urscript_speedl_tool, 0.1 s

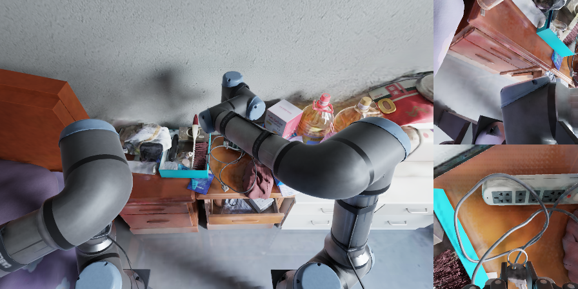R 36 770 679, -4 100 -3, 90 2 -43, 22. L -550 659 183, 49 76 43, 74 -62 25, 88. Camera 1299, -1 77 64, 100 2 0

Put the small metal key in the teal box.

speedl(in_tool([-0.098, -0.298, 0.054, -0.06, 0.00, -1.01]), a=5) # right
rq_move(255) # right
speedl(in_tool([0.000, 0.000, 0.000, 0.00, 0.00, 0.00]), a=5) # left
rq_move(0) # left
